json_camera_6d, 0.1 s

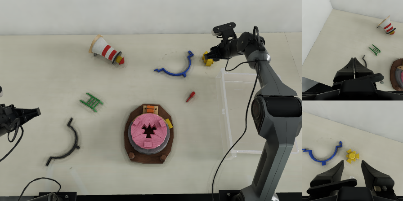R 263 -189 902, -17 -7 98, 94 -30 14, 49. L -381 39 642, -18 -13 98, 96 -26 14, 0. Camera 834, 0 -42 -91
{"right": {"position": [0.263, -0.189, 0.902], "rotation": [-0.285, -0.952, -0.114, 0.943, -0.300, 0.142], "gripper": 0.049}, "left": {"position": [-0.381, 0.039, 0.642], "rotation": [-0.234, -0.957, -0.174, 0.956, -0.258, 0.136], "gripper": 0.000}}

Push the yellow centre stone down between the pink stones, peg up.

{"right": {"position": [0.256, -0.192, 0.915], "rotation": [-0.295, -0.948, -0.116, 0.940, -0.310, 0.145], "gripper": 0.047}, "left": {"position": [-0.382, 0.039, 0.642], "rotation": [-0.234, -0.957, -0.174, 0.956, -0.258, 0.136], "gripper": 0.000}}
